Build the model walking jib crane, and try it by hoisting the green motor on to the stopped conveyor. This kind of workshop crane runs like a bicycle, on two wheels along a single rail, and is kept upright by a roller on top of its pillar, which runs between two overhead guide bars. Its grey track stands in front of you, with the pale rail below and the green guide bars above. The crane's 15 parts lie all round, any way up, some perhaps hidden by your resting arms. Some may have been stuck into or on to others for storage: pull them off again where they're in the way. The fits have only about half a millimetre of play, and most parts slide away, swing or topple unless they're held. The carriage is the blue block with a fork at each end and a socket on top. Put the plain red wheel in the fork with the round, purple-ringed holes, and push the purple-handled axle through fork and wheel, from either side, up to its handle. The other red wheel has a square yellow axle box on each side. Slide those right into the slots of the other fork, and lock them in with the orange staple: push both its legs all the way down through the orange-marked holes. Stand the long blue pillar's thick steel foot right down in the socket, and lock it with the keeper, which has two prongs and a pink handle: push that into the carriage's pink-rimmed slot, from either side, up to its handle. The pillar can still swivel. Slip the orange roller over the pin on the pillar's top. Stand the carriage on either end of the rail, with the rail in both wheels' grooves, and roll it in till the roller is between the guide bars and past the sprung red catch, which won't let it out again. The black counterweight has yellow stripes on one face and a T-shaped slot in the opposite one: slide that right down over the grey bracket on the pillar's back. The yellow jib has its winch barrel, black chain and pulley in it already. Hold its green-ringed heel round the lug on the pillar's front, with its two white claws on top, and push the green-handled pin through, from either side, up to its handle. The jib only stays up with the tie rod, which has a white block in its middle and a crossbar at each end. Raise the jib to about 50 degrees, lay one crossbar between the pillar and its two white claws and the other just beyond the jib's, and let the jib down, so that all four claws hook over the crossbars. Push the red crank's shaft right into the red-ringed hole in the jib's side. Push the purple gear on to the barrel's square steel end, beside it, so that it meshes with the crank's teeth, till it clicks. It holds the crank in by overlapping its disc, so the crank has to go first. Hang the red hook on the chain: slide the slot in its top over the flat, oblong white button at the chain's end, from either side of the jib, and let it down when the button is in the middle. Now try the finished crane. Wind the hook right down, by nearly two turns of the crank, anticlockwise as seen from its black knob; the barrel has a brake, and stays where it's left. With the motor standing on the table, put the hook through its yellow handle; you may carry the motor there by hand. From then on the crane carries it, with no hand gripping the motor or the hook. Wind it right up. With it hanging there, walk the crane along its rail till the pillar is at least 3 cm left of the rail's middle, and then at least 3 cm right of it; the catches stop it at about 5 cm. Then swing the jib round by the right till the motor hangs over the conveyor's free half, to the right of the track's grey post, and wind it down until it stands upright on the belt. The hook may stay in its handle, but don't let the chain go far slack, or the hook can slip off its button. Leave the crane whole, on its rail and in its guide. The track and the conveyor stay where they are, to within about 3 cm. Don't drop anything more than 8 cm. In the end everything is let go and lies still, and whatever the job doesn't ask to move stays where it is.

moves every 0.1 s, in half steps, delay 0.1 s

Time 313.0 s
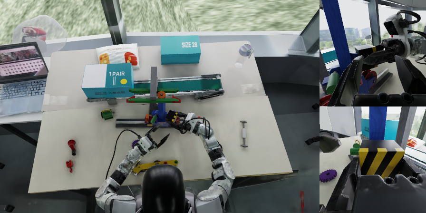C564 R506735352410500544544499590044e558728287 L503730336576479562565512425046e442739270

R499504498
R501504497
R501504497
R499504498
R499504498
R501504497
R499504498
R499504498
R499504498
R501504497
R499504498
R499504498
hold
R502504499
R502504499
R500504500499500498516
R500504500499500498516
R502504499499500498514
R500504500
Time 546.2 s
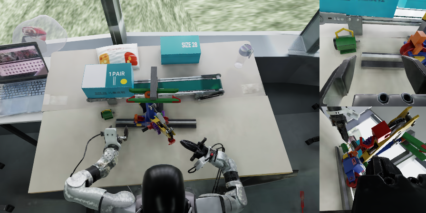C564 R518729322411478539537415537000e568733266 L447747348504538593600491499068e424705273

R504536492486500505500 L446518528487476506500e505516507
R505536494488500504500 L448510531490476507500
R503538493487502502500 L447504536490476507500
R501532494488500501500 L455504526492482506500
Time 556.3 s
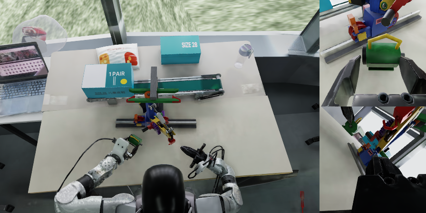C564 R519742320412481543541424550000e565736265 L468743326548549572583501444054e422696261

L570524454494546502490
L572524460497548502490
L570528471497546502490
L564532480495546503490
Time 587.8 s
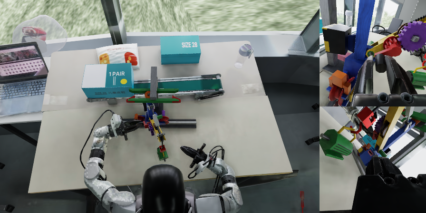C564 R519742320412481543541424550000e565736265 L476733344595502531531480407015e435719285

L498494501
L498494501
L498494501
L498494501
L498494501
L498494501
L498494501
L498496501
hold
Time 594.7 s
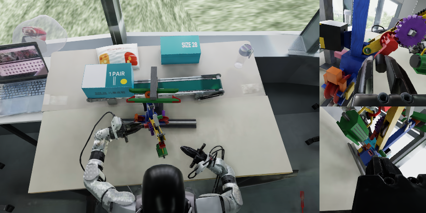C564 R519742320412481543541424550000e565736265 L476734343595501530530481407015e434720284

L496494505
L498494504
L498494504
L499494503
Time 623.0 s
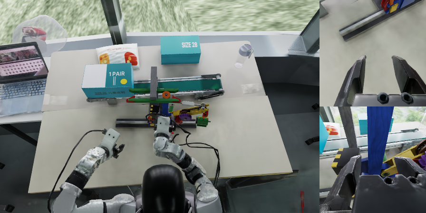C564 R502726352513527596599501487049e532733291 L454734322532577555586500449038e425683256

R497488502
R497488502
R497488502
R497490502
R497488502
R497488502
R497488502
R497488502
R497488502
R498492501
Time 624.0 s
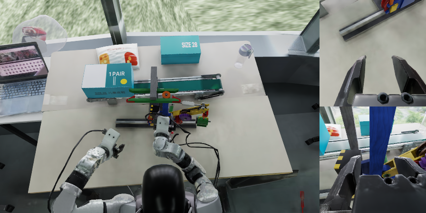C564 R502725352512526596599500487049e532733291 L454734322532577555586500449038e425683256

R498496501
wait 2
R499500513499498503500
R500500522501498504500
R503502525502500506500
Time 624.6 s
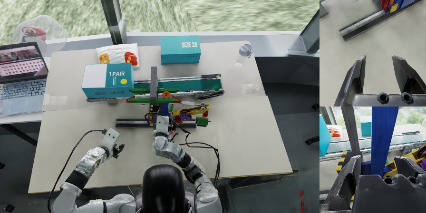C564 R501725354510526596599501489049e532732291 L454734322532577555586500449038e425683256

R508502521
R508502521
R508502521
R506502520
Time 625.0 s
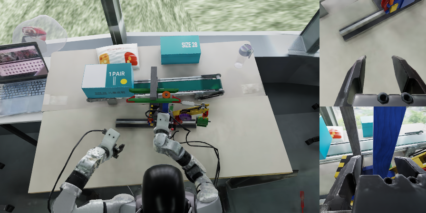C564 R501726356510525596599503489049e532731292 L454734322532577555586500449038e425683256

R506502515
R506500513
R508500512
R508500509500502500460
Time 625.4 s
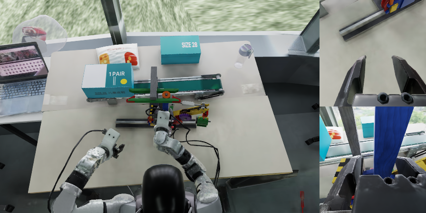C564 R501726359510525596599504489049e532731293 L454734322532577555586500449038e425683256

R506500505500502500460e495504496
R505500504500502500465e495504496
R504500502500500500477
R504500502500500500476
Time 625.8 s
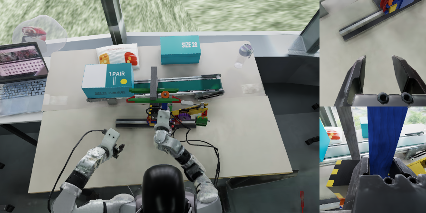C564 R502726359511525596599503488024e531731293 L454734322532577555586500449038e425683256

R504500502498500501476
hold
R504500502
R504500502
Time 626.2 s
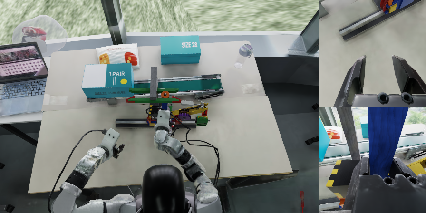C564 R502726359511525596599502488024e531731292 L454734322532577555586500449038e425683256

hold
hold
hold
hold
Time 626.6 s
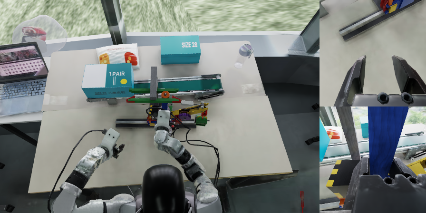C564 R502726359511525596599502488024e531731292 L454734322532577555586500449038e425683256

hold
R500500500502494499490
R496498498502488496490
R494498499501482497490
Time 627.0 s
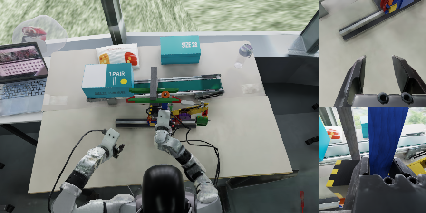C564 R502726359508525596600502491024e533731293 L454734322532577555586500449038e425683256

R493500497501480497490
R493500497501476497490
R494500499501476497490
R494500499501474497490
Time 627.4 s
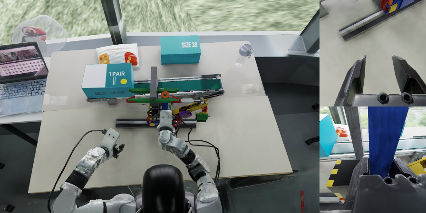C564 R501726359498525597600501502024e536731293 L454734322532577555586500449038e425683256

R496500498502472499490
R496500498500470500490
R496500498500470500490
R498500497500470500490
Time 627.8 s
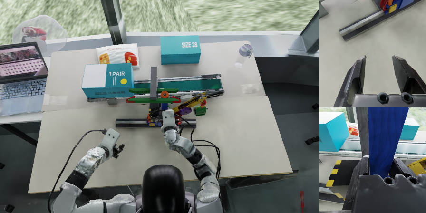C564 R500726359481525595598501520024e543730293 L454734322532577555586500449038e425683256

R498500497500470500490
R498500497500468500490
R495500496500466500490
R498500497500466500490
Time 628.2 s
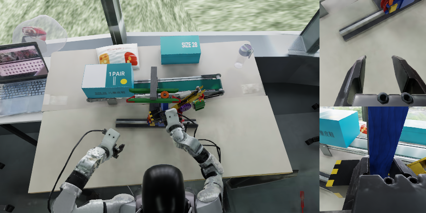C564 R500726359463525590592500538024e549728292 L454734322532577555586500449038e425683256

R498500497499466503490
R497500495499464503490
R497500495499464503490
R497502495500464500490
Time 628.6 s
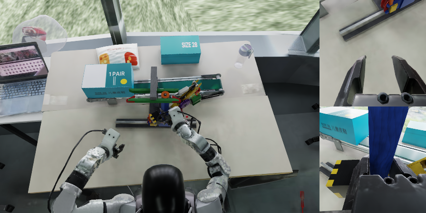C564 R500726359443524578581501559024e555725292 L454734322532577555586500449038e425683256

R495502496500464500490
R495502496500464500490
R497502495500464500490
R499502496500464500490
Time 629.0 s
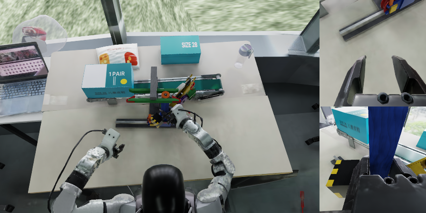C564 R499726358429524566568501573024e558722293 L454734322532577555586500449038e425683256

R501502494500464500490
R501502494500466500490
R501502494500466500490
R501502494500468500490
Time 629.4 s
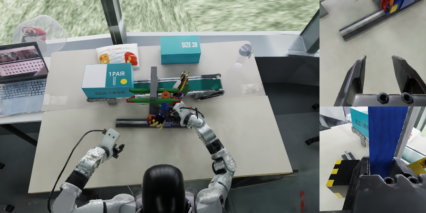C564 R499726358417524550552501586024e558719295 L454734322532577555586500449038e425683256

R501502494500468500490
R501502494500470500490
R501502494500470500490
R503502493500472500490
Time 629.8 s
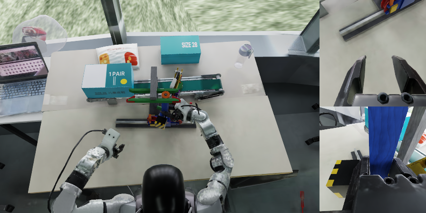C564 R498726357409524534535501594024e555716298 L454734322532577555586500449038e425683256

R504502495500472500490
R504502495500474500490
R504502495500476500490
R505502494500480500490
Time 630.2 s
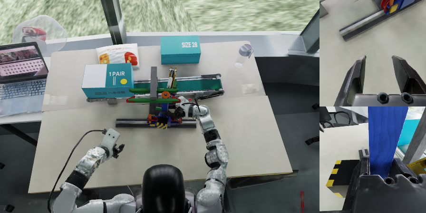C564 R498726356405524519519500598024e550713301 L454734322532577555586500449038e425683256

R505502494500482500490
R504502495500488500490
R504502495500494500490
R504502495
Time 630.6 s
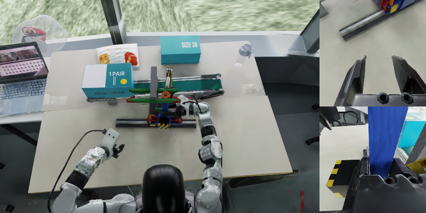C564 R498726356403523511511500599024e544710304 L454734322532577555586500449038e425683256

R502500496
R502500496
R502502496
R502500496
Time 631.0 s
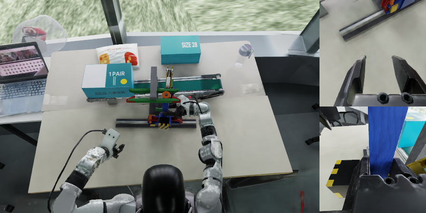C564 R499726356403523511511500599024e544710304 L454734322532577555586500449038e425683256

R502500496
R499500496
R499500496
R499500496499498498524
R502502496499496498524
R502500499500498500519
R504502502
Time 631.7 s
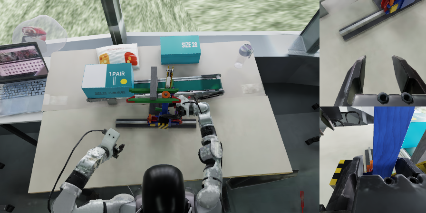C564 R498726355403523508509501600045e544710304 L454734322532577555586500449038e425683256

R506502501
R506502501
R505502504
R505502504
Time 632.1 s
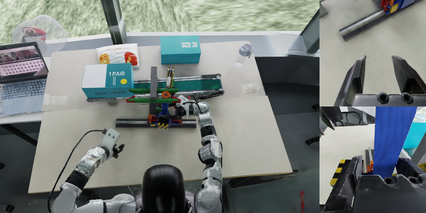C564 R498726355403523508508500600047e544710304 L454734322532577555586500449038e425683256

R505504504
R505502504
R505502504
R507502503
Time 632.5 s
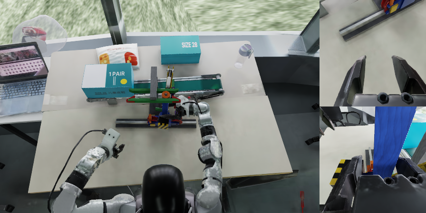C564 R498726355403523508508500600047e544709304 L454734322532577555586500449038e425683256

R505502504
R504502502
R505502504
R505502504
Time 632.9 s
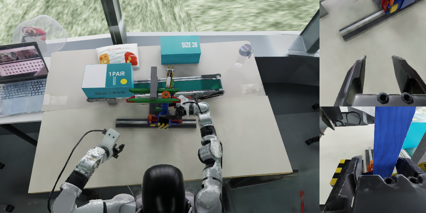C564 R498726355403523508508500600047e544709304 L454734322532577555586500449038e425683256

R505502504
R504502502
R504502502
R504502502
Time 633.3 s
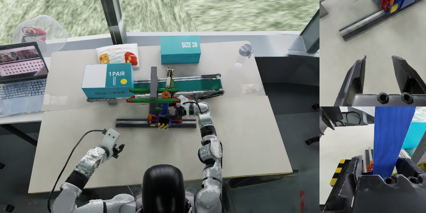C564 R498726355403523508508500600047e544709304 L454734322532577555586500449038e425683256

R505502504
R505502504
R505504504
R505502504
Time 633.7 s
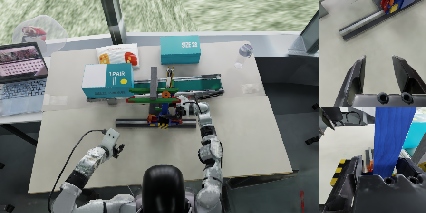C564 R498726355403523508508500600047e544709304 L454734322532577555586500449038e425683256

R505502504
R505502504
R505502504
R505502504
R504502502
R504502502
R504502502
R505502504
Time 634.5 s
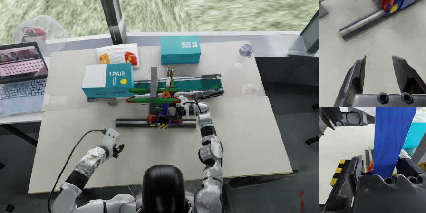C564 R498726355403523508508500600047e544710304 L454734322532577555586500449038e425683256

R505502504
R505502504
R505502504
R505502504
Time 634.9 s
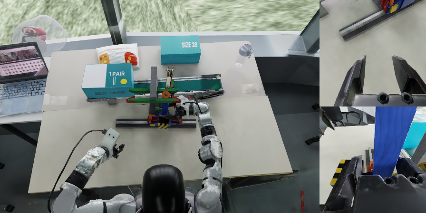C564 R498726355403523508508500600047e544709304 L454734322532577555586500449038e425683256

R505502504
R527490501
R550478499
R567468495507504495500
R570462493513504494500
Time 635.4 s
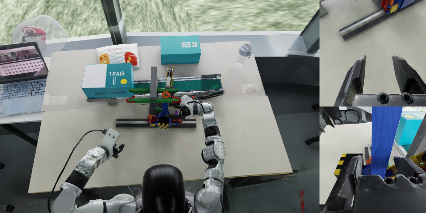C564 R504725355404525510510500600047e548709303 L454734322532577555586500449038e425683256

R553468492513504494500
R529482497519506492500
R522494500527510486500
R521500502534512482500
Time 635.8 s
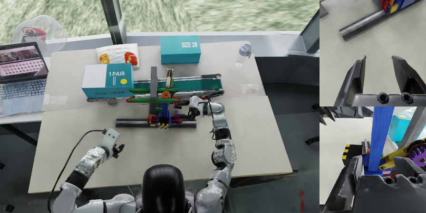C564 R514722354407532517514488598047e558709299 L454734322532577555586500449038e425683256

R517504503537512477500
R514508503535512476500
R515508504535514476500
R515506504536514478500
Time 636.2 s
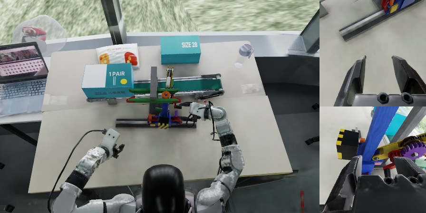C564 R516724354413539528516469594047e564711294 L454734322532577555586500449038e425683256

R518506505537514477500
R518506505537514477500
R518504505537514477500
R518504505536514478500
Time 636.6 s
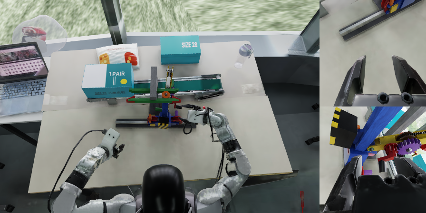C564 R519727354423545545517445582047e569711289 L454734322532577555586500449038e425683256

R521504505536514478500
R522506507536516478500
R523506508537516477500
R523506508537516477493
